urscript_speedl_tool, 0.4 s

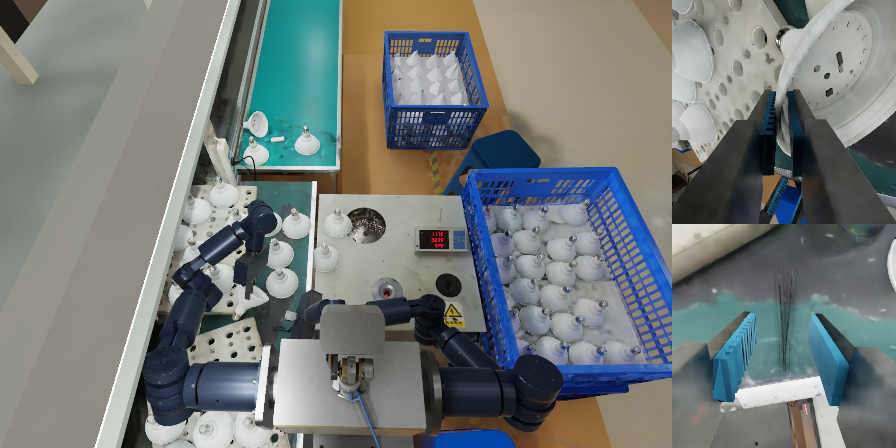R -158 1266 385, -49 87 9, 20 1 98, 31. L -294 1200 467, -19 80 -57, 25 60 76, 7. Camera 1407, 0 85 53, 100 0 0

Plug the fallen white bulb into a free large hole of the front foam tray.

speedl(in_tool([0.014, 0.002, -0.063, 0.00, 0.00, 0.00]), a=5) # right
rq_move(171) # right
speedl(in_tool([0.128, -0.167, 0.025, -0.37, -0.52, 1.58]), a=5) # left
rq_move(255) # left
